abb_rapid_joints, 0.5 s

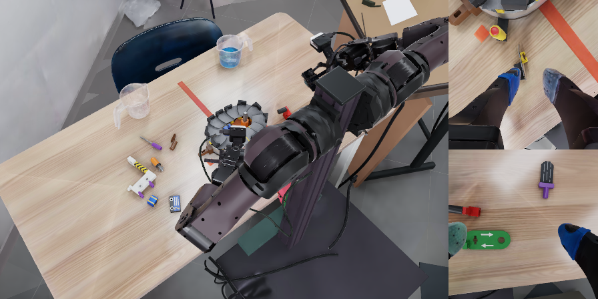R joints 17 87 -50 121 87 -41 -18, 259 -272 173, 50 -11 -86, -4 -99 10, 93. L joints -16 -50 61 115 -35 16 47, 197 87 88, 35 -30 -89, -65 -76 -1, 23. Camera -261 462 1105, 43 -31 -85, -59 -81 0
T_ROB_R: MoveAbsJ [16.6,86.5,-50.2,121.2,86.9,-40.6,-17.8], vmax, fine, tool0;
T_ROB_R: g_MoveTo 92.6;
T_ROB_L: MoveAbsJ [-16.4,-49.9,61.0,115.3,-35.1,15.8,46.9], vmax, fine, tool0;
T_ROB_L: g_MoveTo 23.1;

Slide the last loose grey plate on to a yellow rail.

T_ROB_R: g_MoveTo 92.3;
T_ROB_L: MoveAbsJ [-9.0,-52.3,59.5,116.6,-35.1,23.3,40.5], vmax, fine, tool0;
T_ROB_L: g_MoveTo 22.9;
